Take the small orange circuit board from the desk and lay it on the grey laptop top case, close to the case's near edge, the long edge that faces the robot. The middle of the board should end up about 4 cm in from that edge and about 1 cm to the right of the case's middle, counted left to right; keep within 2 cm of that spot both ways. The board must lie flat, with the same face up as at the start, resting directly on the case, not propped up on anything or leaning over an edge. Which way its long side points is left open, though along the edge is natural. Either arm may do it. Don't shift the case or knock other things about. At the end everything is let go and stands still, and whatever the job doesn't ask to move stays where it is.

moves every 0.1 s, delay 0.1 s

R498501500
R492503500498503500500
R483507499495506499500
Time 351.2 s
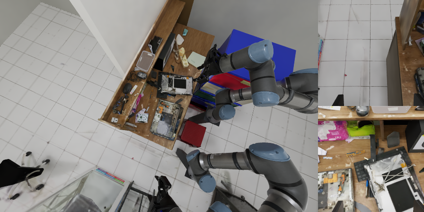C578 R557645333452586519540502592087 L491647181453586519539501592088

R472512499492511498500
R460517498489515497500
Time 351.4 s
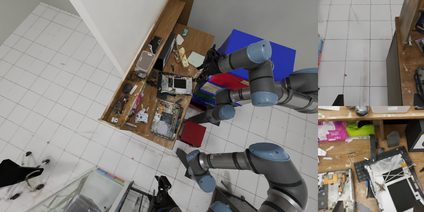C578 R556646333453586519542503591087 L491647181453586519539501592088

R448523498487520497500
R438531498485525496500
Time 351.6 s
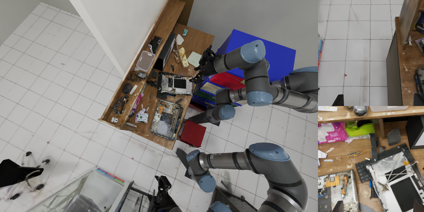C578 R551648333455587518547506588087 L491647181453586519539501592088

R429540497483529495500
R422549496482532494500
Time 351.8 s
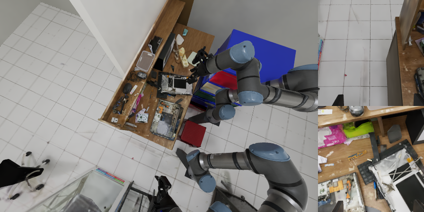C578 R546650333457589517553509584087 L491647181453586519539501592088

R417559496481535493500
R414569495480538492500
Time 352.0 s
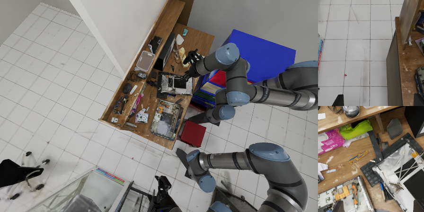C578 R535657333462591515566515574087 L491647181453586519539501592088

R413579495481541491500
R414588494481542491500
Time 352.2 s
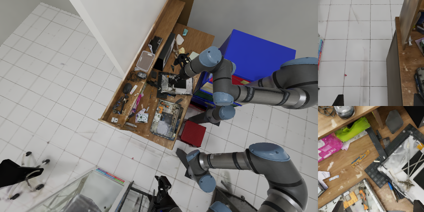C578 R525664332467594513577518561087 L491647181453586519539501592088

R417596494483543490500
R422602493484544489500
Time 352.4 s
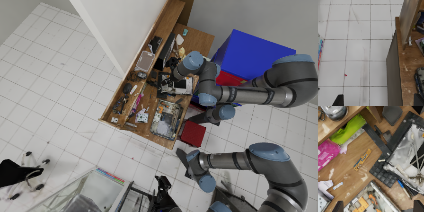C578 R517672332472595511585519549087 L491647181453586519539501592088

R428607492486543489500
R435610492488543489500
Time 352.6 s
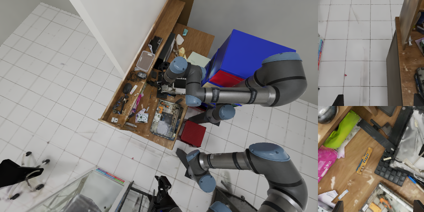C578 R507683331478597509593519532087 L491647181453586519539501592088

R443610492489541489500
R451607492491538489500
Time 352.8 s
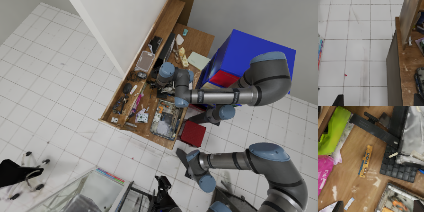C578 R497700330485599506599514509087 L491647181453586519539501592088

R460601492492535490500
R467592493494531491500
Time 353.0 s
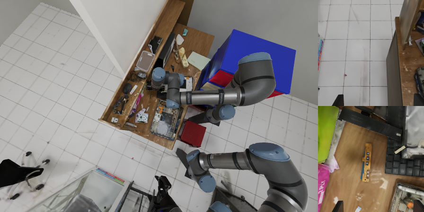C578 R492709330489599504599511496087 L491647181453586519539501592088

R475580493496527492500
R481566494497522494500
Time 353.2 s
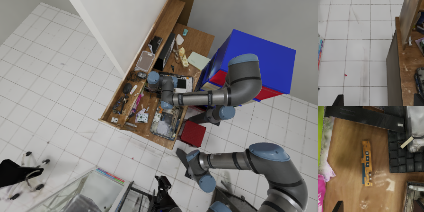C578 R487724329495600502597505478087 L491647181453586519539501592088

R487548496498516495500
R492531497499510497500
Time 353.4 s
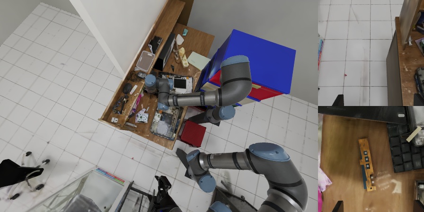C578 R484732328498600501595502469087 L491647181453586519539501592088

R495518498499506498500
R497509498
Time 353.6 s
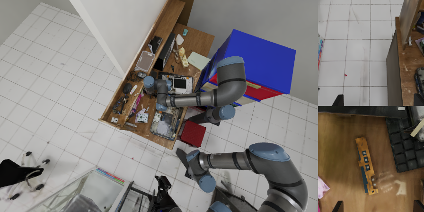C578 R483737328500600501593500464087 L491647181453586519539501592088

R498504499
R498502499
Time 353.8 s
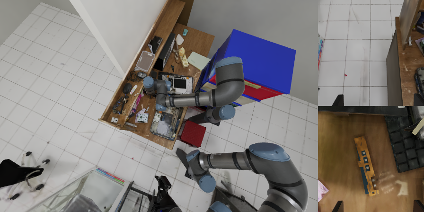C578 R483738328500600500593500462087 L491647181453586519539501592088

hold
hold
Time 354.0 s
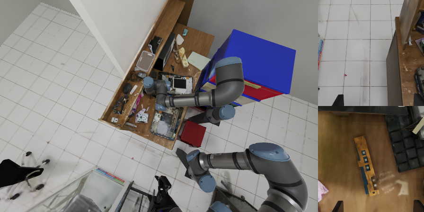C578 R483739328500600500593500462087 L491647181453586519539501592088

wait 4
R500503500500499500460
R499506501500499500460
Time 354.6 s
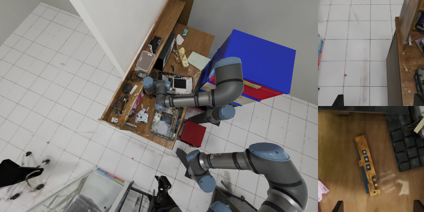C578 R482739328500600500592500462087 L491647181453586519539501592088

R497511501500499500460
R496515502
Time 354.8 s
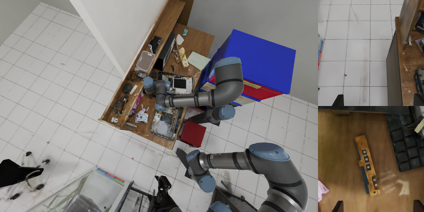C578 R482739328500600500593500462082 L491647181453586519539501592088

R497515502500500500460
R497515502500500500475
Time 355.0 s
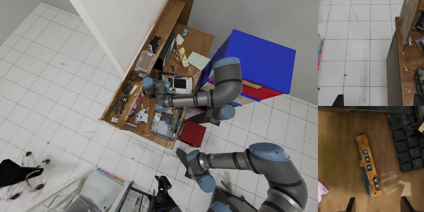C578 R482741328500600500593500463053 L491647181453586519539501592088

R497515503500500500489
R498514503500500500488
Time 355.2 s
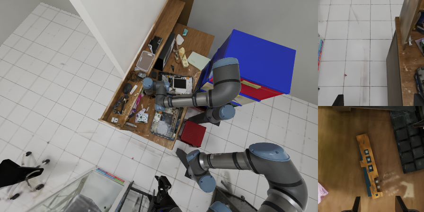C578 R481742328500600500593500463044 L491647181453586519539501592088

R498514503500500500495
R498513503
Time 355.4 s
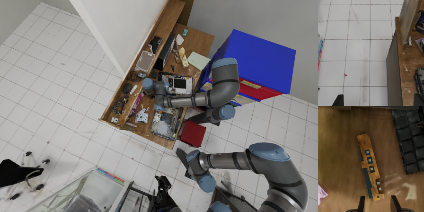C578 R481744328500600500593500463036 L491647181453586519539501592088

R498512502
R499511502
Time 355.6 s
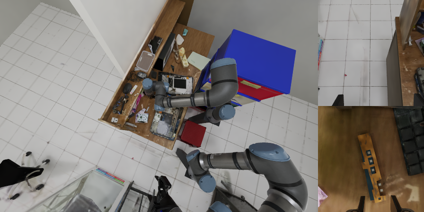C578 R481746328500600500593500463036 L491647181453586519539501592088

R499510502
R499508502
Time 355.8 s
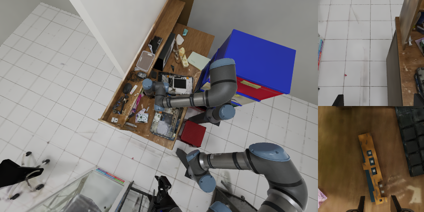C578 R480747328500600500593500463036 L491647181453586519539501592088

R500508502
R500507502
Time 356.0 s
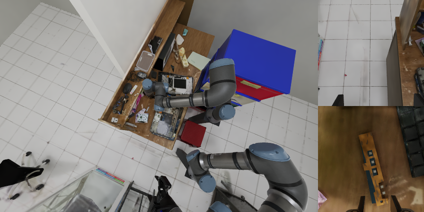C578 R480748328500600500593500463036 L491647181453586519539501592088

R501507502
R501507501
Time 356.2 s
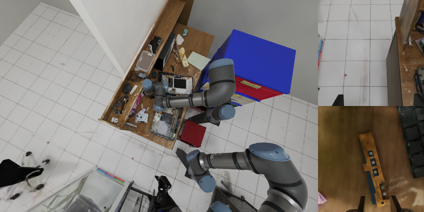C578 R480749329500600500593500463036 L491647181453586519539501592088

R501506501
R501506501
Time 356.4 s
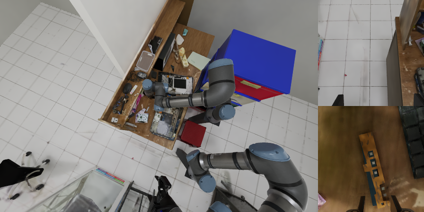C578 R480749329500600500593500463036 L491647181453586519539501592088

R501505501
R501505501
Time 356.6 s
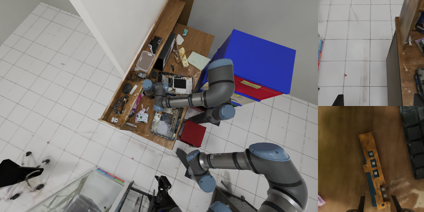C578 R480750329500600500593500463036 L491647181453586519539501592088

R501505501
R501505501
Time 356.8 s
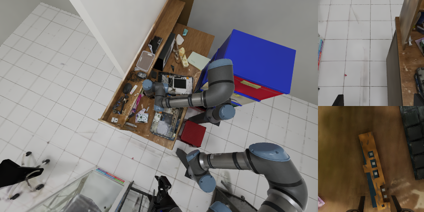C578 R480751329500600500593500463036 L491647181453586519539501592088

R501505501
R501505501
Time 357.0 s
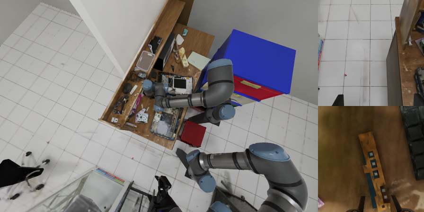C578 R480751329500600500593500463036 L491647181453586519539501592088

R501505501
R501505501
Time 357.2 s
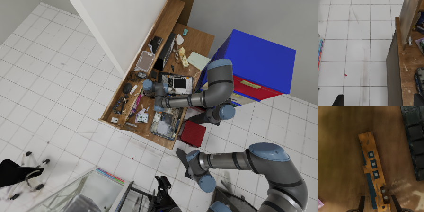C578 R480752329500600500593500463036 L491647181453586519539501592088

R501505501
R501503501
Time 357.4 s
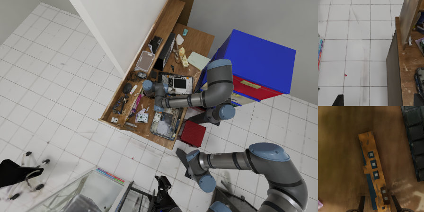C578 R480752329500600500593500463036 L491647181453586519539501592088

R501502501
R501502501
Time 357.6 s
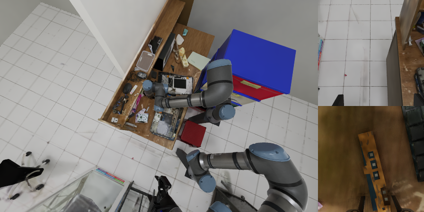C578 R480752329500600500593500463036 L491647181453586519539501592088

R501501501
R501501501
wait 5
R500500500500500500464
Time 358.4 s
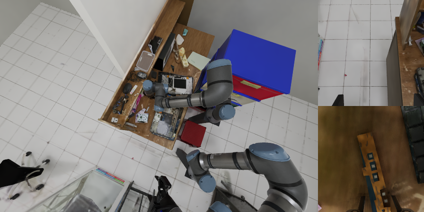C578 R480753329500600500593500463036 L491647181453586519539501592088

R500500500500500500464
R500500500500500500464
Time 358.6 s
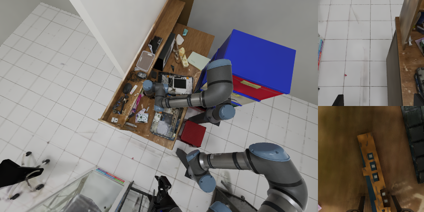C578 R480753329500600500593500463036 L491647181453586519539501592088

hold
R500500500500500500475
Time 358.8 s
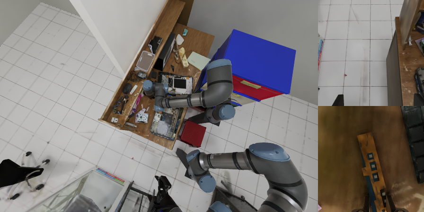C578 R480753329500600500593500463020 L491647181453586519539501592088

R500500500500500500484
R500500500500500500484
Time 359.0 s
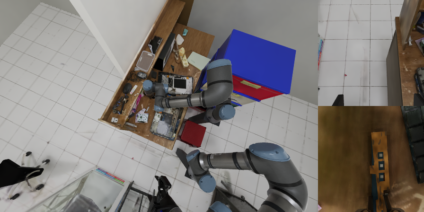C578 R480753329500600500593500463016 L491647181453586519539501592088

R500500500500500500484
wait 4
R500486500
R500472500
R503453497
